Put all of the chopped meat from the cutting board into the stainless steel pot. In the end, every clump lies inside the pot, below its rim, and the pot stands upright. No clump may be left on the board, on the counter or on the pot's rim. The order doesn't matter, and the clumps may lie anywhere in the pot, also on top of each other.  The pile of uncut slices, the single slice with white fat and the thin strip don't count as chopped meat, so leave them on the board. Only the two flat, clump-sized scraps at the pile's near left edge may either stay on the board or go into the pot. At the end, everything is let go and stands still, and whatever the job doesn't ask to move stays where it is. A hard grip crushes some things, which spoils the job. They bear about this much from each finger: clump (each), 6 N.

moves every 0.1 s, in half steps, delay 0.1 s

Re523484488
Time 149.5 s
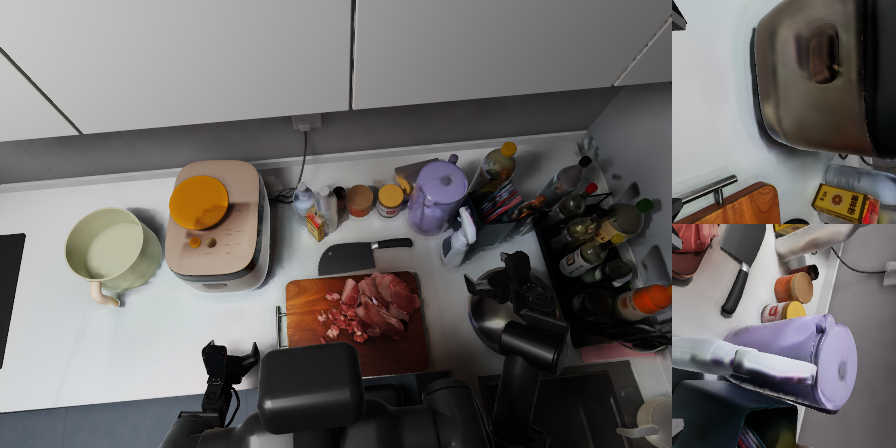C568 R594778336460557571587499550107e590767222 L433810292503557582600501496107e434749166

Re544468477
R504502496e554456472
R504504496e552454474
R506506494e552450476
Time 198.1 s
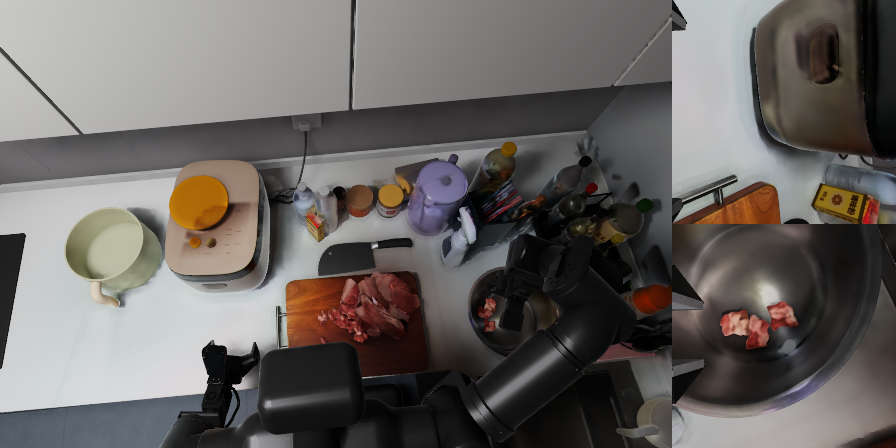C568 R614805321500600500405500530038e605675286 L433810292503557582600501496107e434749166

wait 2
R472500496
R444502494
R428502494
R426500496
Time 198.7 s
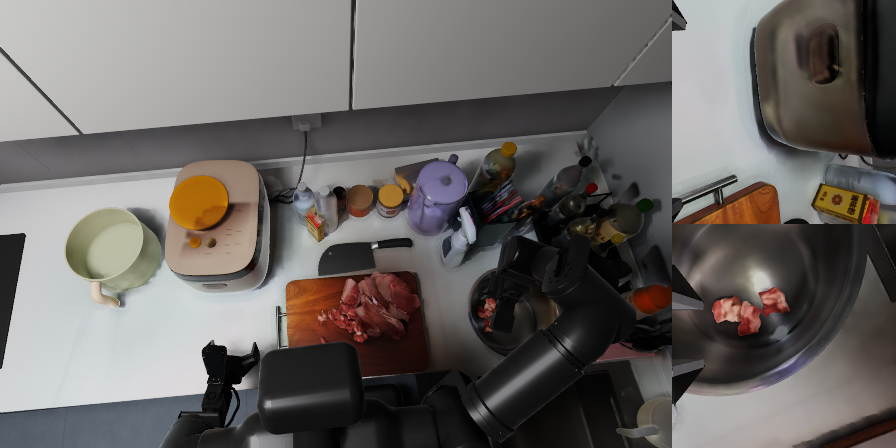C568 R607805319500600500405500531038e605674286 L433810292503557582600501496107e434749166

R428500496
R428500496
R428500494e474490518
R428500492e472492520
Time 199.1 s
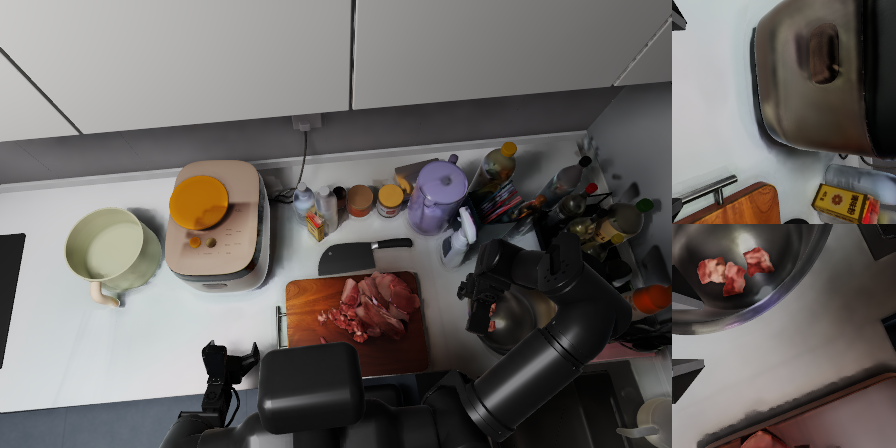C568 R592805318500600500405500531038e602672288 L433810292503557582600501496107e434749166

R431502490
R428502492
R428502492
R428502492
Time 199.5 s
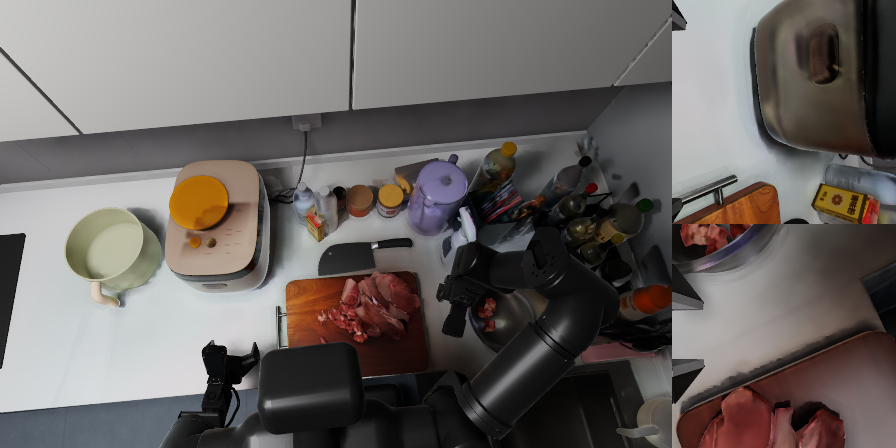C568 R578806317500600500405500531038e598671291 L433810292503557582600501496107e434749166

R429502490
R428502492
R428502492500502500500e464504527
R426502492e462504527
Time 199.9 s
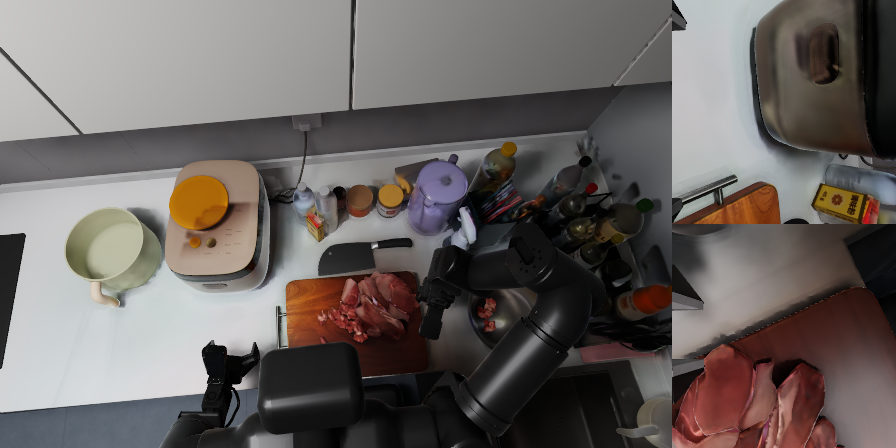C568 R564806316500600500405500532038e593672295 L433810292503557582600501496107e434749166

R429502490498504500500
R429504490498506502500
R429504490500508502500
R429502490500508500500
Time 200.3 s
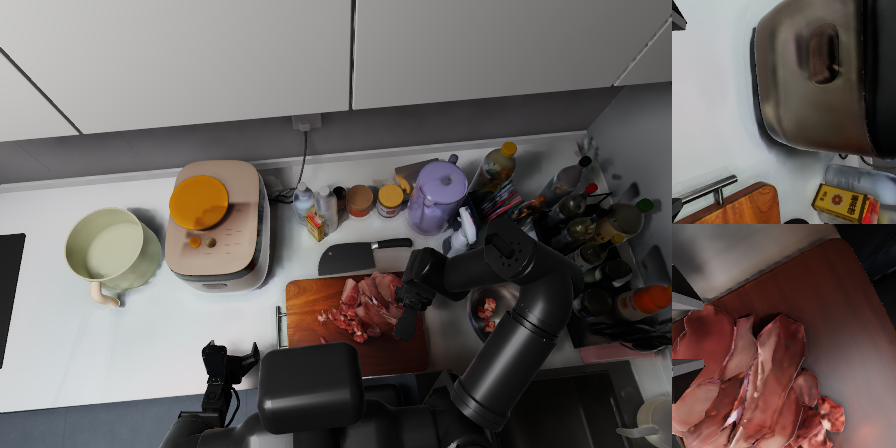C568 R550806314500600500407500536038e587674300 L433810292503557582600501496107e434749166

R427502490500508500500
R427502490500508500500
R427502488500510500500
R427502490500510502500
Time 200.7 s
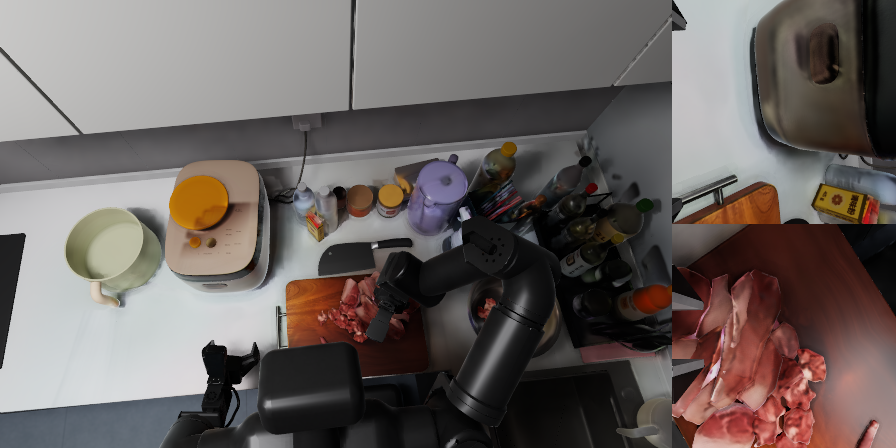C568 R536806313501600500410500544038e580678304 L433810292503557582600501496107e434749166

R427504488498510502500e448516522
R427504490498510500500e444516522
R426502496502508500500
R426504492500510500500
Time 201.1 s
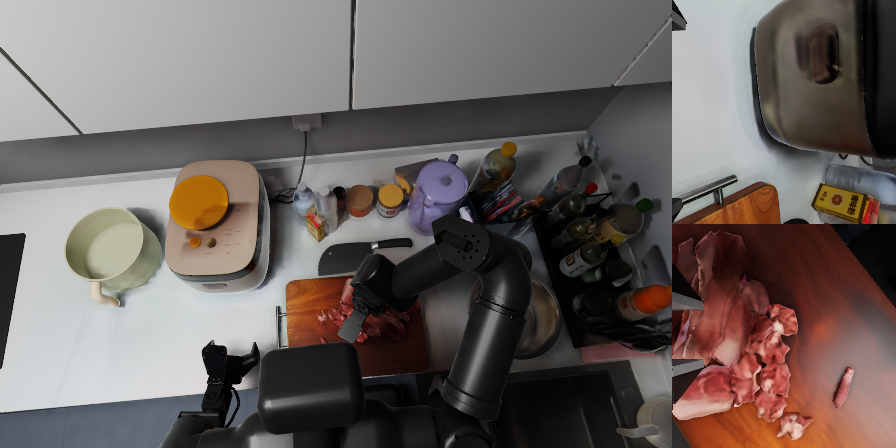C568 R522807311500600500414501551038e571681309 L433810292503557582600501496107e434749166

R426512492500510502500
R428516492500510502500
R431524490500508500500
R430530492500508500500
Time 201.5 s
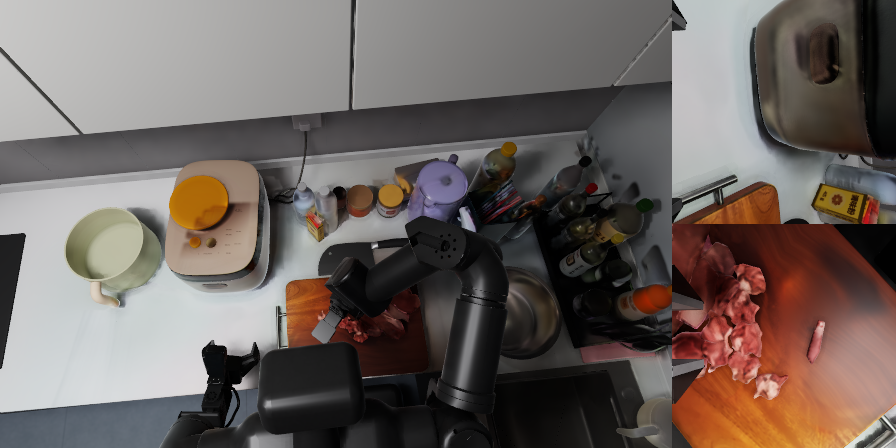C568 R508809310501600500419501558038e561688312 L433810292503557582600501496107e434749166

R440534493500508502500e471566510
R452532494e485564507
R463528489498506502500
R478516494
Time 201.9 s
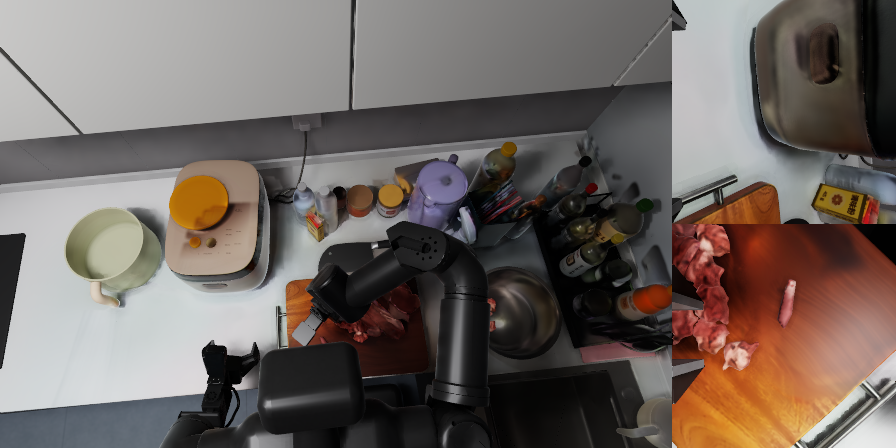C568 R498815309500600500421500562038e555698313 L433810292503557582600501496107e434749166

R482514497
R484516501e500534500
R482516499e504538500
R488514495
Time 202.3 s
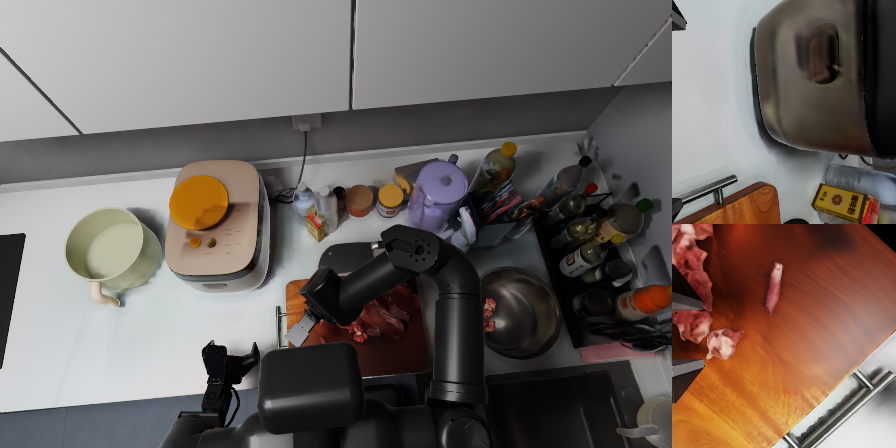C568 R494818309500600501422500562038e553704314 L433810292503557582600501496107e434749166

R490510497
R492508499
R490508501e506526498
R492508501e510530497
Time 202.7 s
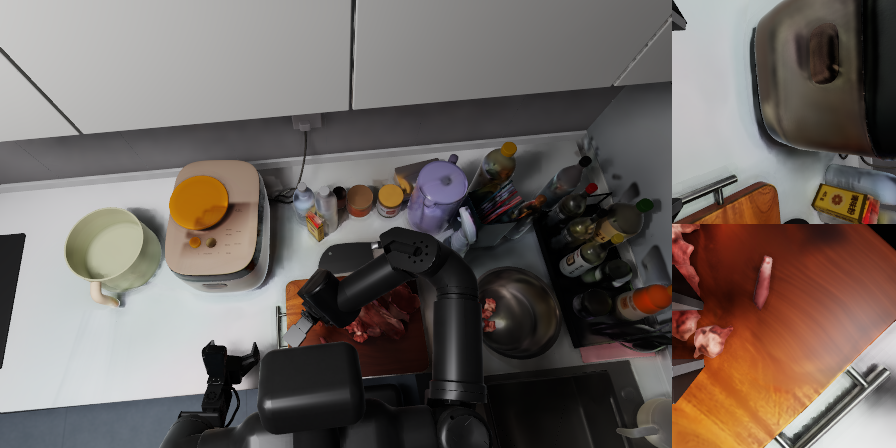C568 R492820308500600500422500562038e552707313 L433810292503557582600501496107e434749166

R494510498
R494506500
R496502502
Re504510498
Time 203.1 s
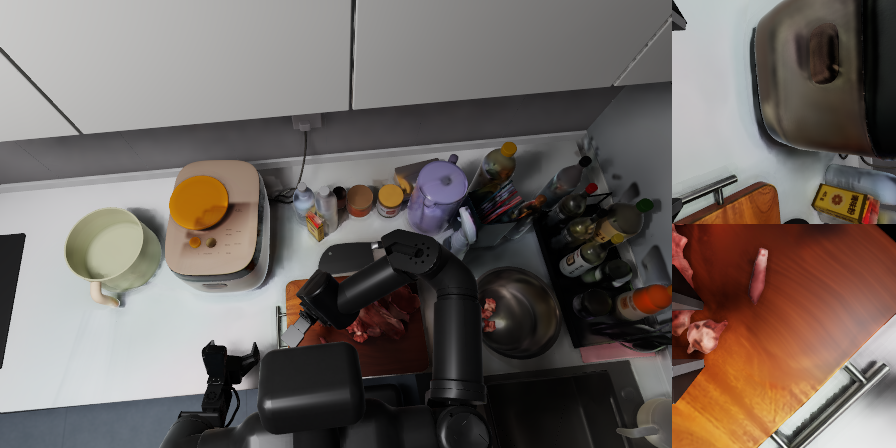C568 R491822308500600500422500563038e553711313 L433810292503557582600501496107e434749166

Re506510498
hold
hold
hold
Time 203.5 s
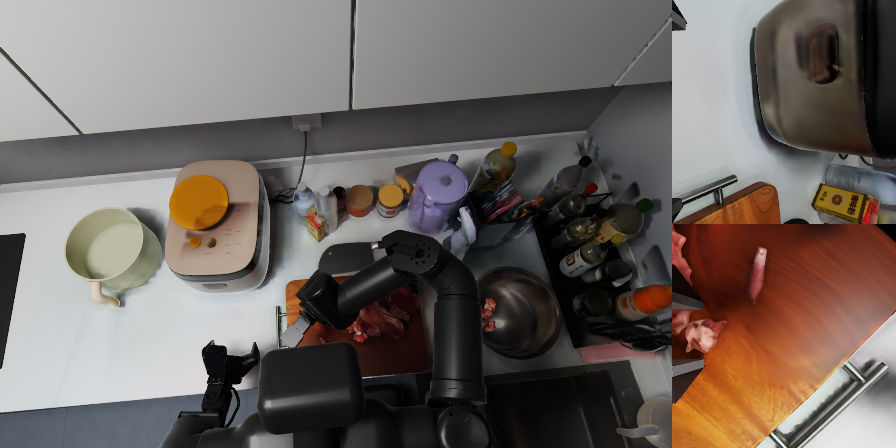C568 R491822308500600500422500563038e553712313 L433810292503557582600501496107e434749166

R500510500
R500522500
R500528500
R500530498
R500524498e506532494
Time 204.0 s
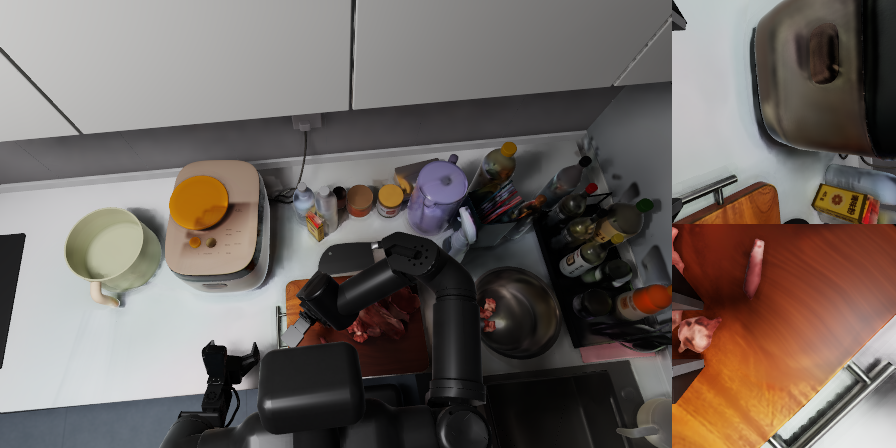C568 R491826308500600500422500563038e553715313 L433810292503557582600501496107e434749166

R500520498e511532493
R500512496498502500483
R500504500498500500483
R500500502500500500488
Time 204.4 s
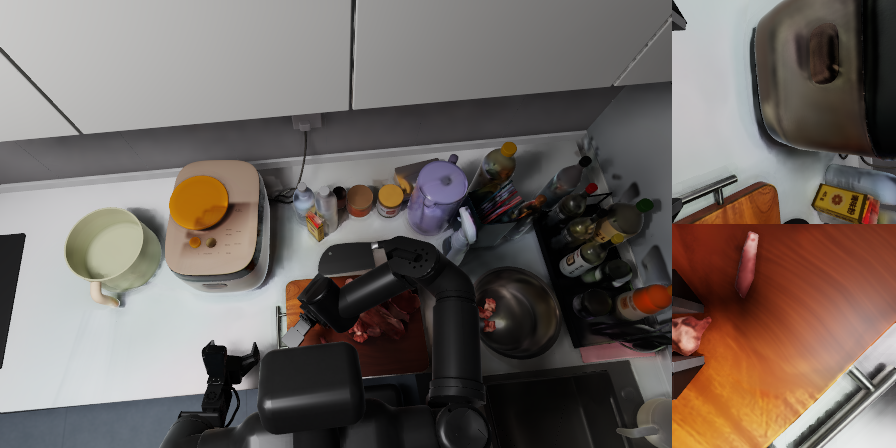C568 R491829308500600500422500562029e554719312 L433810292503557582600501496107e434749166

hold
hold
hold
hold
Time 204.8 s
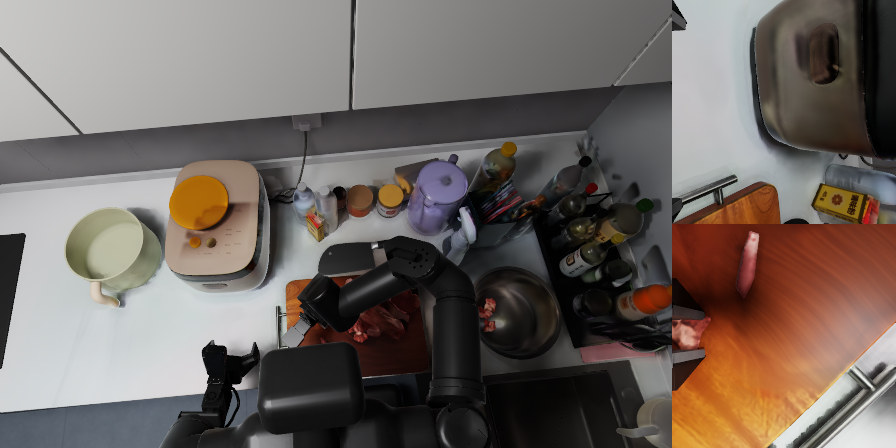C568 R491829308500600500422500563023e554719312 L433810292503557582600501496107e434749166

R500492500
R500484500
R502460502
R504438502
R520420504e542454505
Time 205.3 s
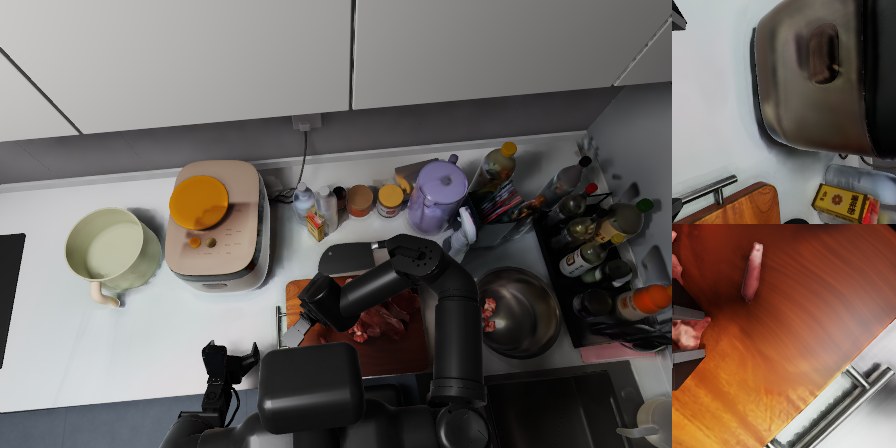C568 R491824308500600500422500563023e556716312 L433810292503557582600501496107e434749166

R536412505e556446502
R524446504
R506480504
hold
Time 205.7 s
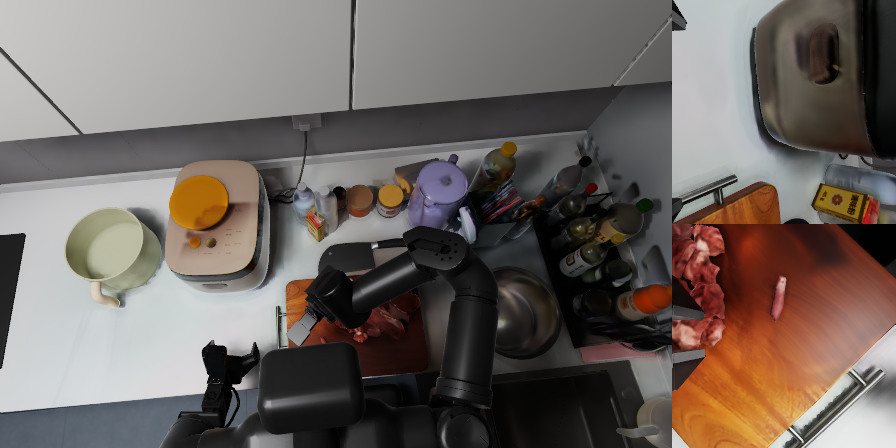C568 R496811308500600500422500563023e563708313 L433810292503557582600501496107e434749166

hold
hold
R530490500500504500500
R558480503500510500500
R570478504500512498500
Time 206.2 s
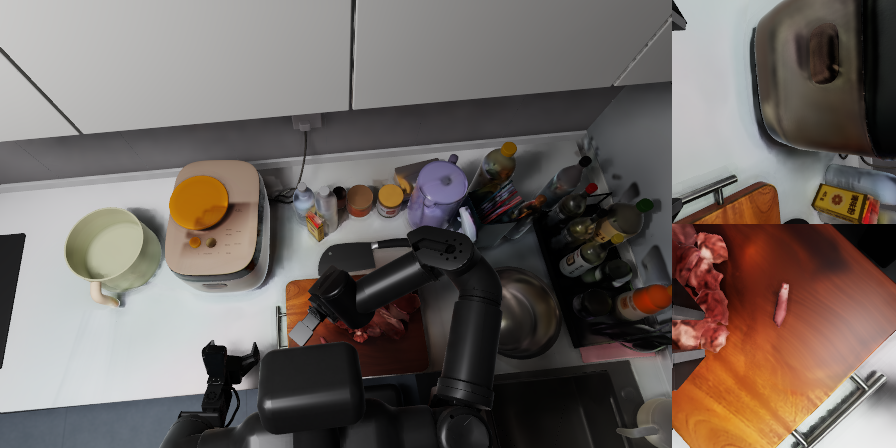C568 R499809308500600500423500564023e567707312 L433810292503557582600501496107e434749166

R570482504500516500500
R572486504500520500500
R572488502500522500500
R570492502500524500500
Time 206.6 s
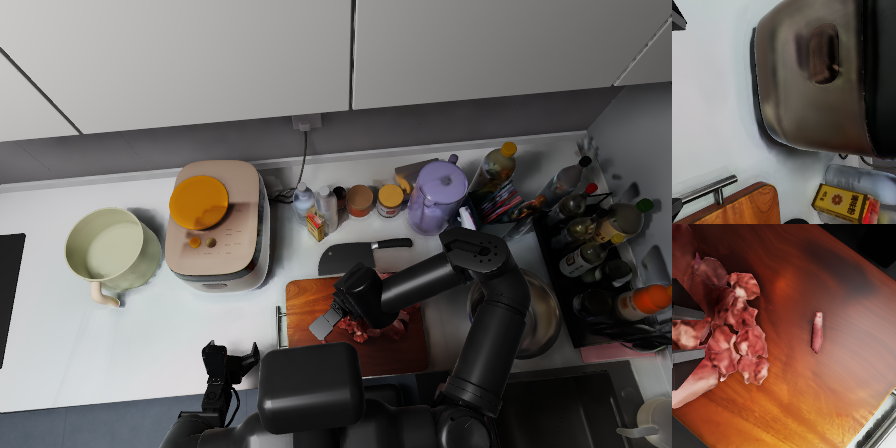C568 R514806309500600500432500573022e581704309 L433810292503557582600501496107e434749166

R574496502500526500500
R572498502500526500500e559488469
R572498500500528500500e557490466
R572498504500528498500
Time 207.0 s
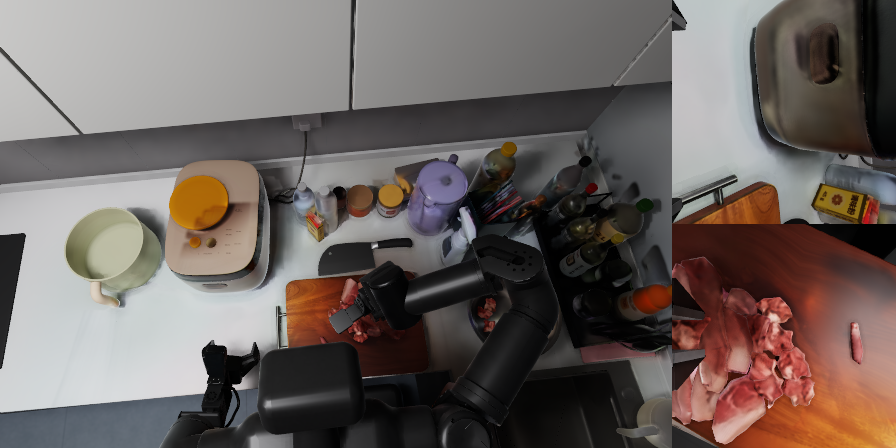C568 R528805309500600500447500585022e594702302 L433810292503557582600501496107e434749166

R564500501500526500500
R564500501500528500500
R570500500500530500500
R558500503500526500500
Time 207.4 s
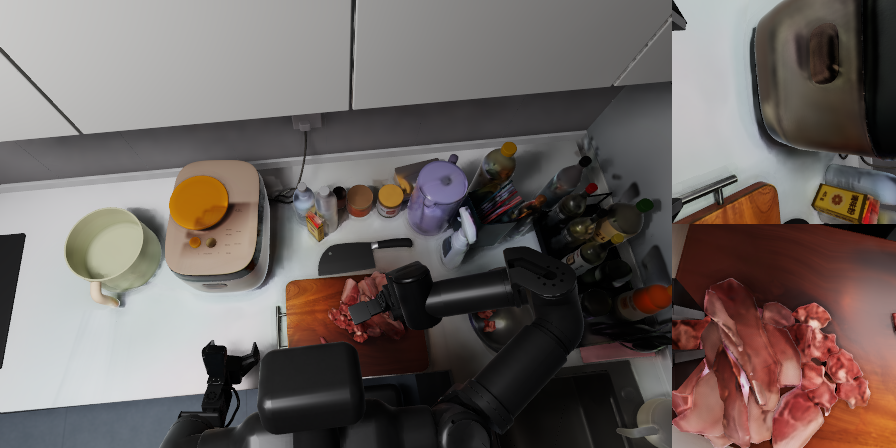C568 R542805310500600500465500594022e605702294 L433810292503557582600501496107e434749166

R560500501500526500500
R568498503500530500500
R558500501500526500500
R556500502500526500500
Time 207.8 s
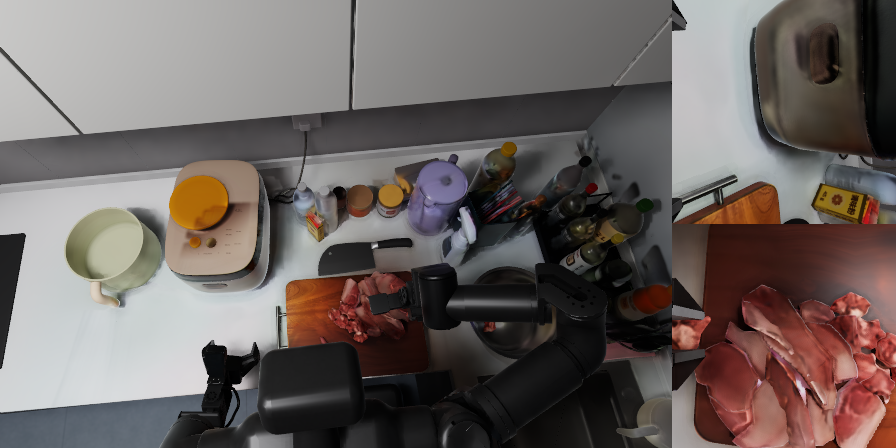C568 R555805310500600500484500599022e614703283 L433810292503557582600501496107e434749166

R566500501500530500500
R558500503500526500500
R558500501500526500500
R566500503500532500500
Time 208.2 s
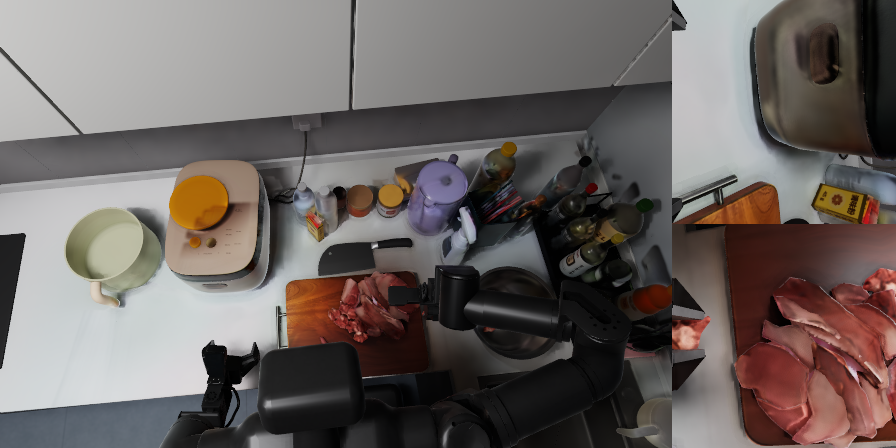C568 R566804310500600500502500600022e621704273 L433810292503557582600501496107e434749166

R558500503500526498500
R556498504500526500500
R566498503500530500500
R560500503500526500500
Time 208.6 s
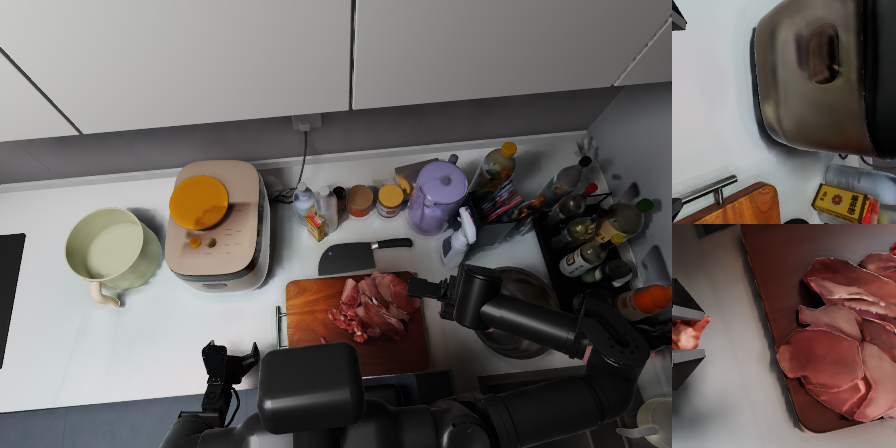C568 R578804310500600500522500598022e625705264 L433810292503557582600501496107e434749166

R558498505500524500500
R566498505502528500500
R564498505502528500500
R564500503500526500500
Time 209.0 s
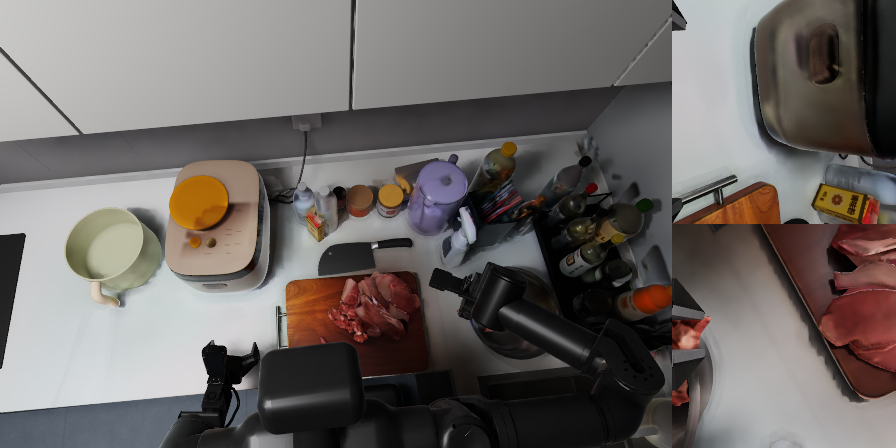C568 R591804311500600500540500592022e627706255 L433810292503557582600501496107e434749166

R570498504500528500500
R570498504500528500500
R568506505500526500500
R570516506502524500500
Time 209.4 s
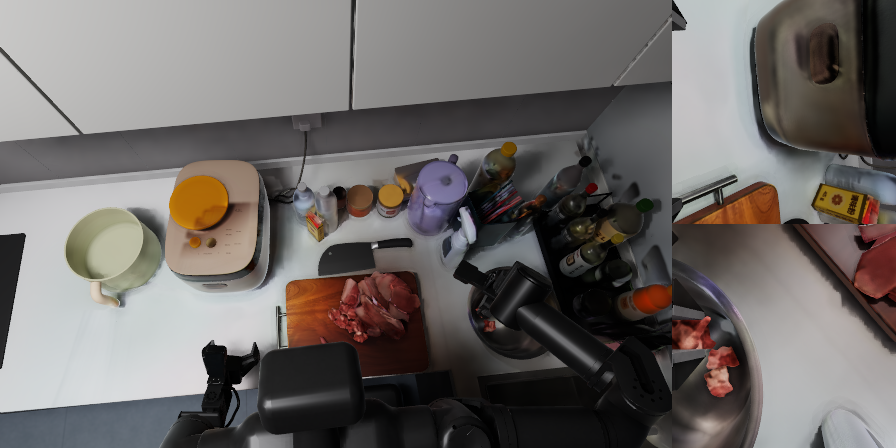C568 R605804311500600499557501582022e629708248 L433810292503557582600501496107e434749166

R570520504502524498500
R556538498500522498500
R544556501500520500500
R538560499498518500500
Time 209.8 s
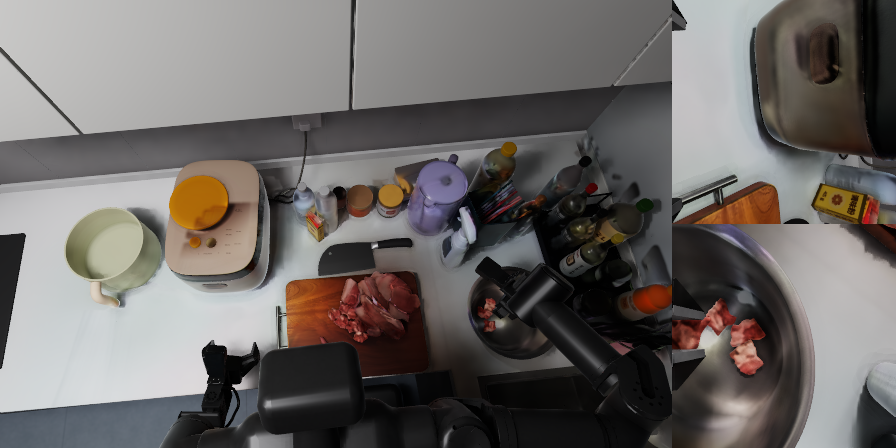C568 R617810312500600501570500572022e629708247 L433810292503557582600501496107e434749166

R528564498498510498500
R518570499
R514574495
R511554493
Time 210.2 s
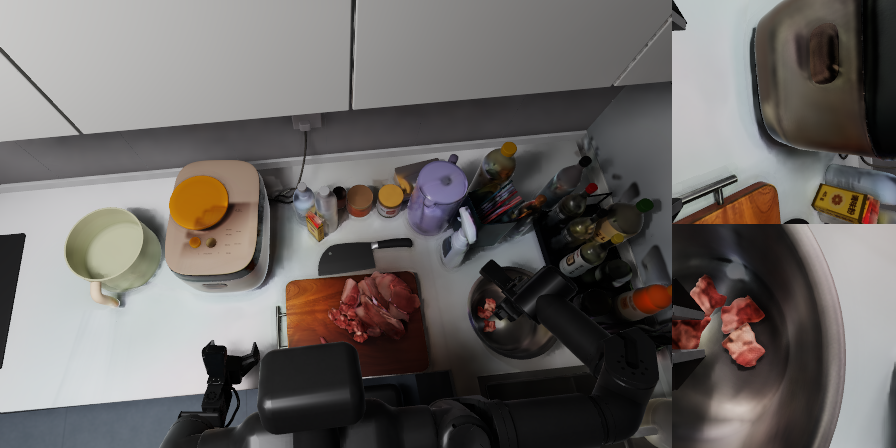C568 R621824313499600502574500567022e627708255 L433810292503557582600501496107e434749166

R507534491
R502516496498498500521
R502506496498498500521
R502502498500500500515
